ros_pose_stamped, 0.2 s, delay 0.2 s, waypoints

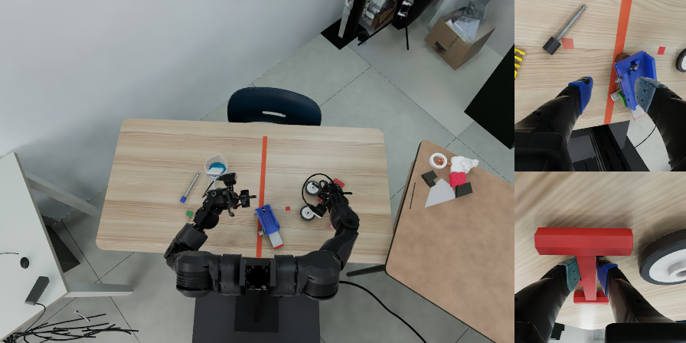R 335 -290 13, 20 -15 -97, 58 81 0, 13. L 279 67 141, 20 -32 -93, 4 -94 33, 40. Camera -41 -6 1324, 35 1 -94, 2 -100 -1
right_pose: {position: {x: 0.3354, y: -0.2901, z: 0.0133}, orientation: {x: 0.303, y: 0.945, z: -0.040, w: 0.119}}
right_gripper: {position: 0.0135}
left_pose: {position: {x: 0.2786, y: 0.0666, z: 0.1412}, orientation: {x: 0.980, y: 0.038, z: 0.097, w: 0.167}}
left_gripper: {position: 0.0403}

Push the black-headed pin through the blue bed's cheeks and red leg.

right_pose: {position: {x: 0.3351, y: -0.2900, z: 0.0136}, orientation: {x: 0.304, y: 0.944, z: -0.040, w: 0.120}}
right_gripper: {position: 0.0000}
left_pose: {position: {x: 0.2721, y: 0.0786, z: 0.1323}, orientation: {x: 0.984, y: -0.032, z: 0.122, w: 0.128}}
left_gripper: {position: 0.0397}
